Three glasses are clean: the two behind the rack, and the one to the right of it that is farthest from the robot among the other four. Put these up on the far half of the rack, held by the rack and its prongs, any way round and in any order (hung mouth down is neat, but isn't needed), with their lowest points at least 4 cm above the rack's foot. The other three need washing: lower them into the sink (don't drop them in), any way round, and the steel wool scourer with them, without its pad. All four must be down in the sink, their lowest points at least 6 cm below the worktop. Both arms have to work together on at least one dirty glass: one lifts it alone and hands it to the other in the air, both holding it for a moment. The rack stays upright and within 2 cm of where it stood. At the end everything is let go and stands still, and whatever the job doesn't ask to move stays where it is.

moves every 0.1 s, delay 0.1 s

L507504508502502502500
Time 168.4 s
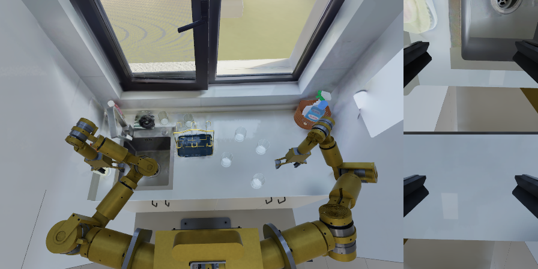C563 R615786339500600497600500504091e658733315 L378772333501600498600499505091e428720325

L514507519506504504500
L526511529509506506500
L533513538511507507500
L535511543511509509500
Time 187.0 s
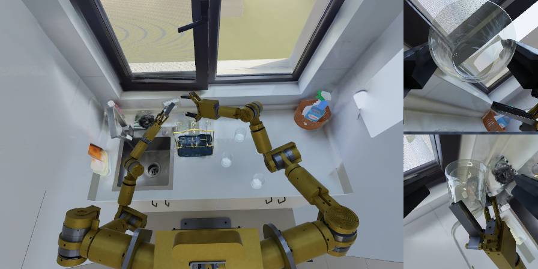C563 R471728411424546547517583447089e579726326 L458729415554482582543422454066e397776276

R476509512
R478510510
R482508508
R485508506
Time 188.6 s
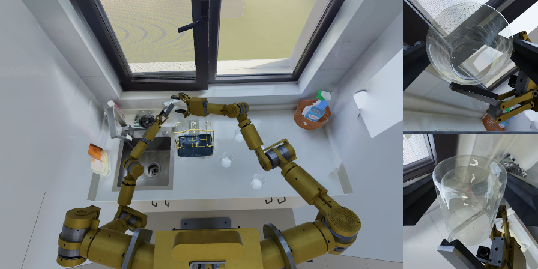C563 R458734418423546545518583447067e570716325 L457728414554481582543422454087e396777273

L480510476498499501500
L476513472497498502500
R505496499503497497490e509495506 L477517485493496505500e500503480
R510493499506495494490e513493508 L480523499488494508500e513500497
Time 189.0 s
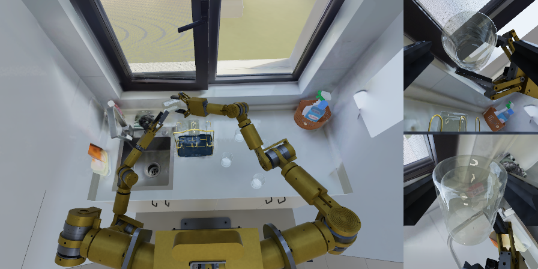C563 R458733416423546543521583449067e572716326 L448735404553489584548422460087e395778267

R520490501511492490490 L479522506485492510500
R523486499514489488490 L476522511483490512500
R527485500516489486490 L475522513483490513500
R529486500517488485490 L476521513483490513500e503485547
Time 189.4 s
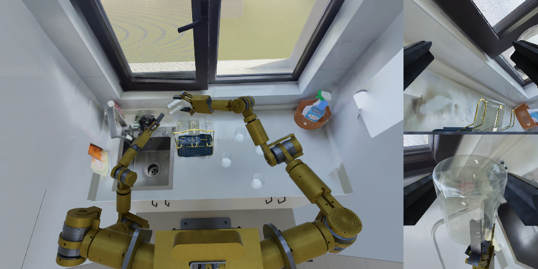C563 R467729415424551541542586471067e578712330 L437748408539521590566425489087e401775275

R529489500517488485490 L477520513483490514500e498480553
R529491500517488485490 L475521514483490515500
R529497499517488485490 L475521514482490514500
R529502499516488485490 L476520514482490514500
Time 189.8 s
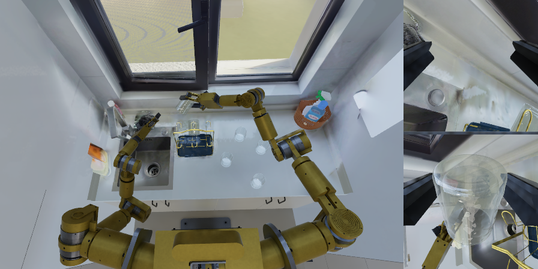C563 R479726414429557541563577504067e585709333 L426760412518553583579442521087e404766295

R529510499516488484490 L475518516483490514500
R529514499517488485490 L475522515482490514500e503462542
R529520499516488485490 L475522514482489514500e503460539
R531524499516488484490 L473521515482489514500
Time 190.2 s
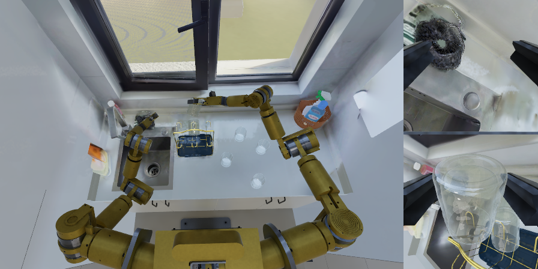C563 R490730413434562543575556535067e594710335 L415772417492576565583469547087e408750313

R528525498515488485490 L475522513483491513500
R526525499514490487490 L477520511484491513500
R520520500511493490490 L482515508488493510500
R515515500507495493490 L489506507492496506500
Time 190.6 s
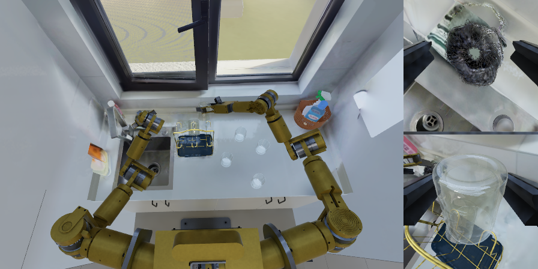C563 R500740412439565546576531557067e602715336 L405781421470585543579496562087e411734324

R508508500503497496490 L495502504496498503500
R503503500 L499498501
hold
hold
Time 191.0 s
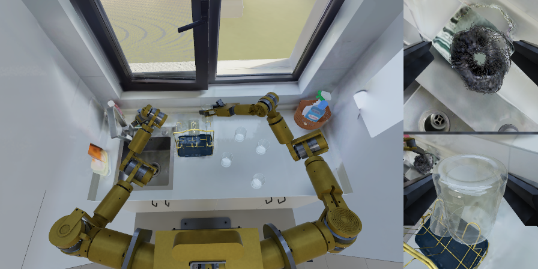C563 R502743412441566546576527560067e605717335 L404782422467586539578501563087e413728326

hold
R501506498498500501490 L505508502
R501513495495499501490 L509515503
R502518494493499501490 L508521502
R501520493492499501490 L506524502
R501522493492499500490 L502523501
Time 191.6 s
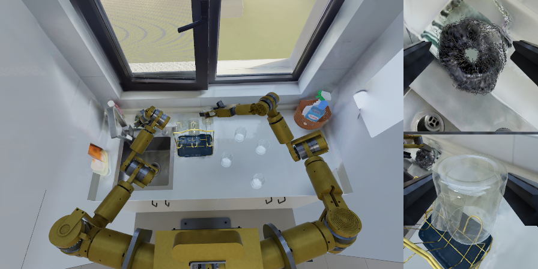C563 R503748410439569539574533558067e605718335 L407789424468586540578500563087e414728326

R501521493493499500490 L499521501
R500520494494500500490 L498518500
R501520495494501500490 L498515500
R500518495494500500490 L498509500499500500460
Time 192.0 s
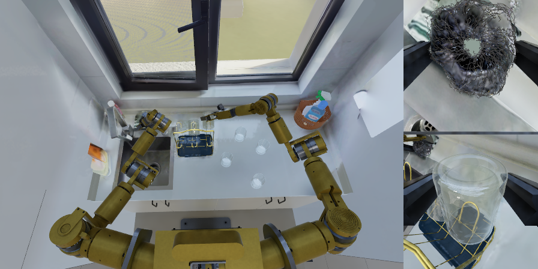C563 R504757407439572532575538555067e604719335 L407797424468586540578500563087e414730325

R500517495495500499490 L499502499499500500460
R500515496496501499490 L500500500500500500460
R500514497497501500490 L500501500500500500460
R500508498 L500501500500500500460
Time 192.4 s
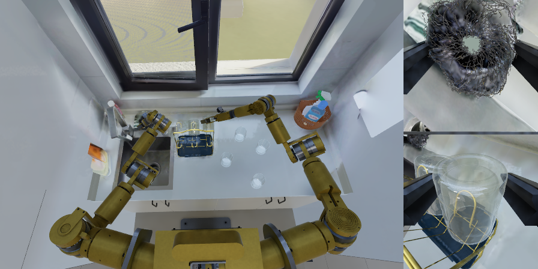C563 R504762406440574529575540553067e603720334 L406797424467586540578501563079e414730325

R500503499
hold
hold
R500500500500500500514
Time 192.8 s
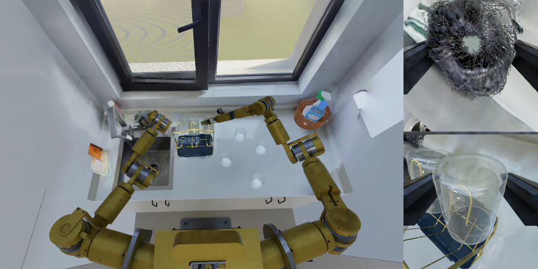C563 R504765405440575528575541552067e603721334 L406797424467586540578501563079e414730325

R500500500500500500511
R500500500500500500510
hold
R504491500 L500489499
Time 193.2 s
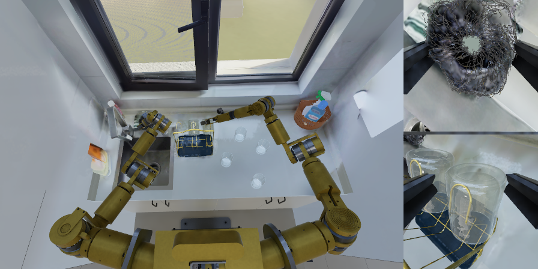C563 R504765405440575528575541552076e603721334 L406797424467586540578501563079e414730325

R508481499 L499478498
R512474499500500499514 L500475489500504499490
R517474499501500499514 L500477480499506499490
R526486497502501496510 L499488464498510498490
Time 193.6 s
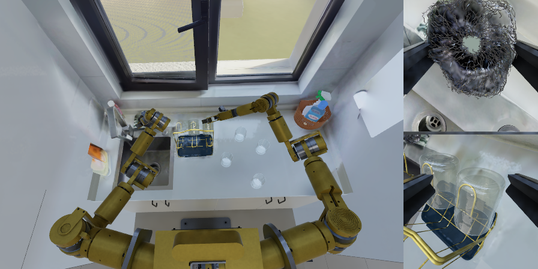C563 R507757404440575527575541552084e605718335 L407788421469586541580501559079e413733324

R535501494502501492500 L498495451497514498490
R546512490504501489500 L498499444497514497490
R556519487505502487500 L496502439496515498490
R561523486504501485500 L497508443498515498490
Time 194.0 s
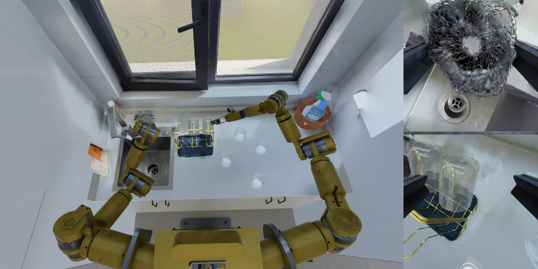C563 R526758400452581533581527552089e616717335 L407785396482589541592501539079e406749314

R562524486504502485500 L495516444497514498490
R558521486504502486500 L493531455497512498490
R555520486504501487500 L490542467498509499490
R542515490503501490500 L489554479498505500490
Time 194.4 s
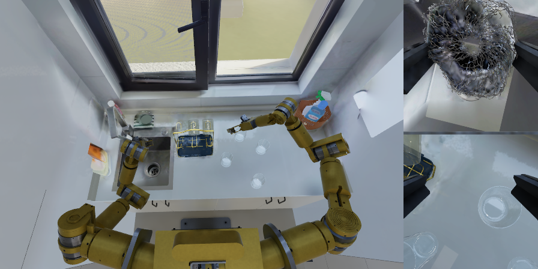C563 R550767393470587539586507551089e629718333 L404796377491591541598500521079e399763301

R530512493502501493500 L488562489498502500490
R515506497501500496500 L488565495
R505502500 L487566498e492517464
Re498504500 L489561499e498513470
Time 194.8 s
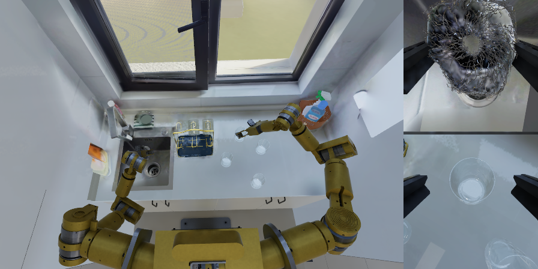C563 R558770392477589540586500551089e634719332 L399821378492591541598500519079e392772286

Re498505499 L493556499
L495547499
L495538500
L498529501
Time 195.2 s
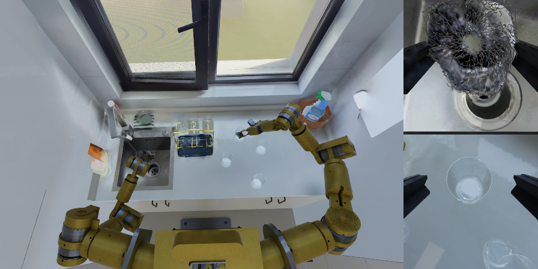C563 R558770392477589540586499551089e634720332 L399839378493591540598500518079e390775278

L498522501
L499512500
L499504499
hold
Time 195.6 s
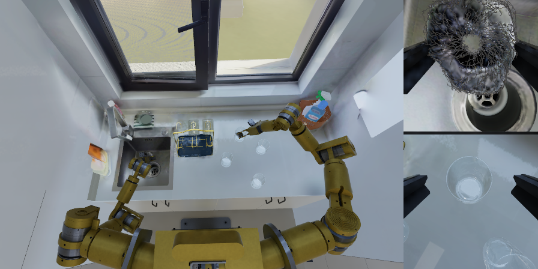C563 R558770392477589540586499551089e634720332 L398847379493592540598500518079e390776277

hold
hold
R498509501 L500500500500500500514
R497518503501501501500 L500500500500500500512
R496524503 L500500500500500500511
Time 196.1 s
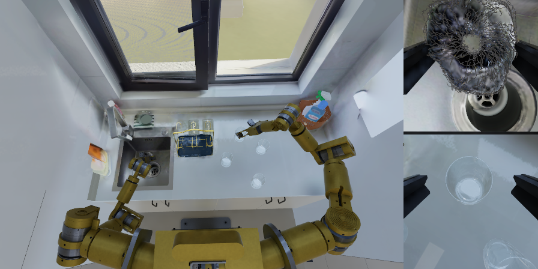C563 R558772393477588541586499550089e634721331 L398847378493592540598500518083e390776277

R497526504
R497524504
R497522504
R497519504
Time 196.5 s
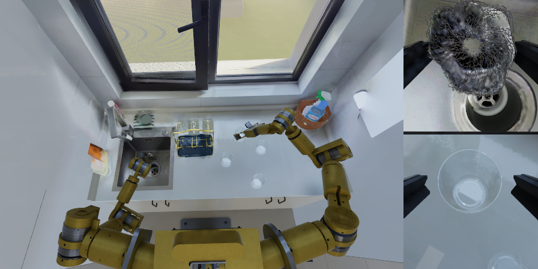C563 R556783395477588541587500550089e633726329 L398847378493592540598500518089e390776277

R497517503
R499509501499500500460
R500503499499500500460
R500500500500500500460
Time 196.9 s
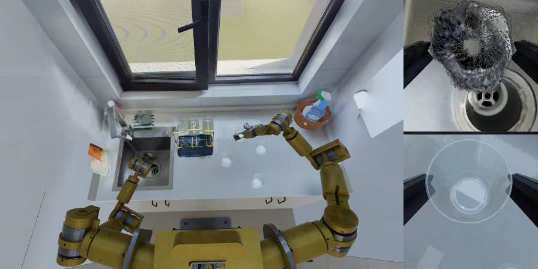C563 R556787396477588541587500550067e633729328 L398847378493592540598500518089e390776277

R500500500500500500460
R500500500500500500460
R500500500500500500460
R500488500 L499489497
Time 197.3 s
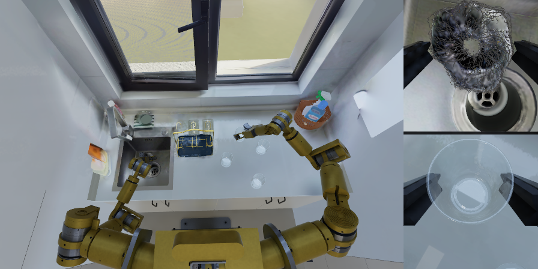C563 R556787396477588541587500550067e633728329 L398847378493592540598500518089e390776277

R500477500 L500478495
R497462504504501501490 L506463494501504500500
R495452506506502503490 L512451493501507500500
R491444511513504505490 L519445494502511499500
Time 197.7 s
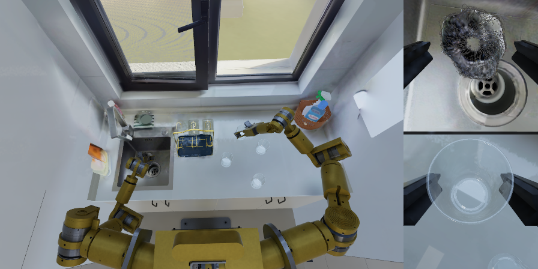C563 R555774396476587544587499549067e632724331 L399833374494592539599501514089e390775279

R488439516519506507490 L525443495503515499500
R485439516520506508490 L528442497503515498500e517491521
R483440516521507509490 L528441499502513497500e523487529
R477446514521507512490 L532441501500509494500
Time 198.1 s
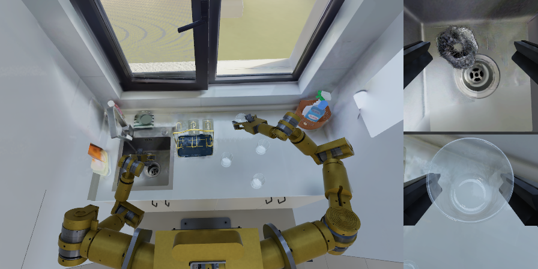C563 R550751403473570566592498539067e632721332 L408813372502591541600500495089e394772286

R473452513520507514490 L531440503499506493500
R472462511518507515490 L532439508498503491500
R469470507517506517490 L532439510497501489500
R467476501517504518490e485529489 L532439511496499487500
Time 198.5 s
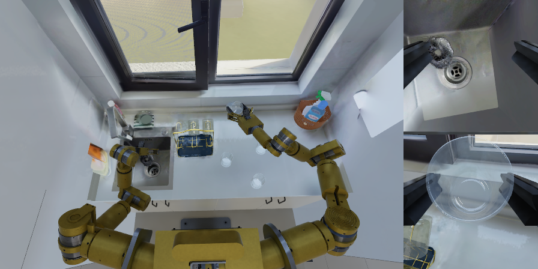C563 R540729410471539587596509528067e626727331 L421789372516592536598488488089e404760304

R463482494517501518490e484532485 L532440511494497487500
R463484486517499517490 L534440512494497486500
R462489478517497517490 L535440512494497486500
R459493470517494516490 L535442511492496485500
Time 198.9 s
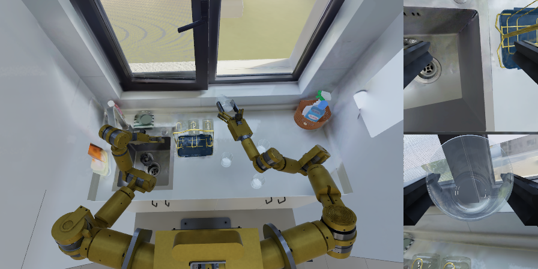C563 R523716407466498594589530533067e618744322 L436763376535590527594465496089e414737321

R461496465516493516490e486542464 L536442510492496485500
R463499464514492514490e486535465 L537444510492497484500
R464500464514492512490 L539446510492497484500e500459515
R474502472510494509490 L540448510491496483500e497464512
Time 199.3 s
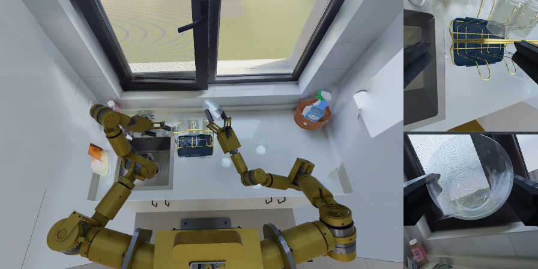C563 R508710392460466585576539552067e613758308 L453741379555582517582444508089e418718329

R481505479507496505490 L540451511490495482500
R490502490503498503490 L542453511489495481500
R496504498e500498503 L545454510489496481500
Re503495507 L542459509489496482500
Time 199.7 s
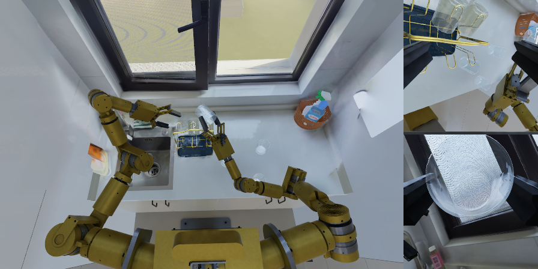C563 R503712386458460581572540557067e609764301 L471721385574566511562426525089e419707332

L540463509490496482500
L530474506492497487500
L522482504494498491500
L511491502497499495500e499503500
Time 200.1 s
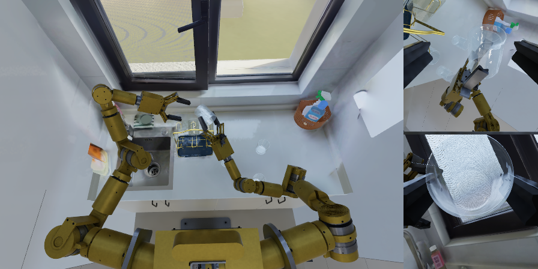C563 R502712386458459581572540557067e609763303 L484709389586550508544419538089e420703332

L503498499e497504500
hold
hold
hold
